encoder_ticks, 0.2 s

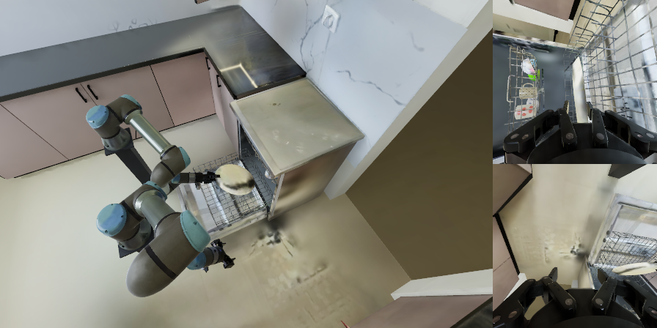R joints 23 -36 144 -206 -63 -74, 373 -530 458, 47 8 -88, -16 99 0, 87. L joints 25 24 86 -257 -42 -115, 494 29 250, 91 -20 -37, -36 8 -93, 42. Camera 357 -774 1681, 23 49 -84, 91 -42 0
2307,1637,3686,-293,1336,1202,87,2327,2316,3029,-876,1574,735,42

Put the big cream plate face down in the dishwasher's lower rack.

2307,1637,3686,-293,1336,1202,87,2322,2322,3036,-857,1568,709,49
